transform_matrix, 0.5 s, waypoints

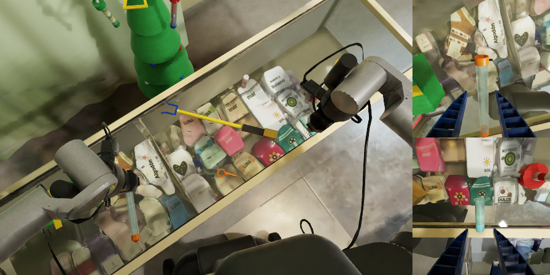R 354 -359 52, 0 0 -100, 35 -94 0, 40. L 322 242 54, 0 1 -100, -4 -100 -1, 44. Camera 186 31 910, 25 -6 -97, -25 -97 0
right matrix: 0.937 0.349 0.002 0.354 0.349 -0.937 0.002 -0.359 0.002 -0.001 -1.000 0.052; gripper: 0.040
left matrix: 0.999 -0.045 -0.002 0.322 -0.045 -0.999 0.008 0.242 -0.002 -0.007 -1.000 0.054; gripper: 0.044

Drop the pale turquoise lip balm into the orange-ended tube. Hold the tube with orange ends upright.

right matrix: 0.935 0.354 0.003 0.353 0.354 -0.935 -0.002 -0.358 0.002 0.003 -1.000 0.037
left matrix: 0.999 -0.046 -0.002 0.321 -0.046 -0.999 0.007 0.241 -0.002 -0.007 -1.000 0.054; gripper: 0.045
